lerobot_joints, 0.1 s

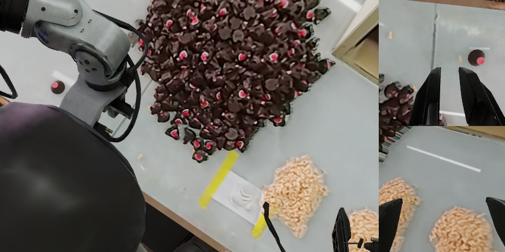R joints -7 -20 -40 -29 -15 52 81, 242 -265 86, 72 35 -59, 40 -91 -5, 82. L joints -86 73 -93 -25 5 -23 -71, 151 129 41, -26 -2 -96, -13 99 1, 18. Camera 120 -48 693, 13 10 -99, 60 -80 0
{"right_j1.pos": -7.4, "right_j2.pos": -20.3, "right_j3.pos": -40.0, "right_j4.pos": -29.4, "right_j5.pos": -15.3, "right_j6.pos": 52.0, "right_j7.pos": 80.6, "right_grip.pos": 100, "left_j1.pos": -85.8, "left_j2.pos": 73.3, "left_j3.pos": -93.4, "left_j4.pos": -24.7, "left_j5.pos": 5.1, "left_j6.pos": -23.1, "left_j7.pos": -70.5, "left_grip.pos": 22}

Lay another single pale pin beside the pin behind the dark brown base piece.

{"right_j1.pos": -7.4, "right_j2.pos": -20.3, "right_j3.pos": -40.0, "right_j4.pos": -29.4, "right_j5.pos": -15.3, "right_j6.pos": 52.0, "right_j7.pos": 80.6, "right_grip.pos": 100, "left_j1.pos": -86.3, "left_j2.pos": 69.5, "left_j3.pos": -93.0, "left_j4.pos": -28.0, "left_j5.pos": 4.3, "left_j6.pos": -16.5, "left_j7.pos": -71.4, "left_grip.pos": 23}
